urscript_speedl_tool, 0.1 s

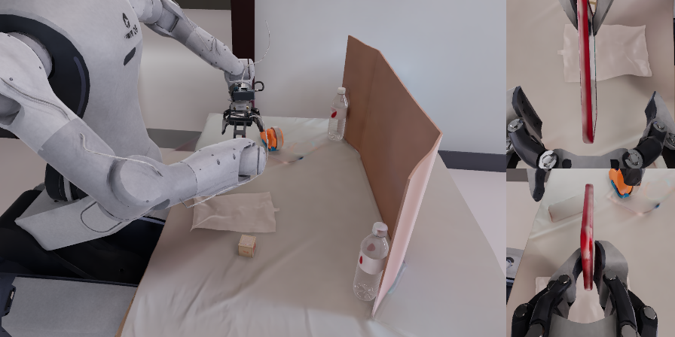R -29 622 996, -2 42 91, 100 6 -1, 11. L -34 617 1077, 6 60 -80, -100 4 -5, 125. Camera 827, 0 57 82, 100 0 0

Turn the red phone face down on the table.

speedl(in_tool([-0.004, 0.002, 0.000, -0.04, -0.06, -2.06]), a=5) # right
rq_move(255) # right
speedl(in_tool([-0.002, 0.003, 0.003, 0.00, 0.00, 0.00]), a=5) # left
rq_move(0) # left
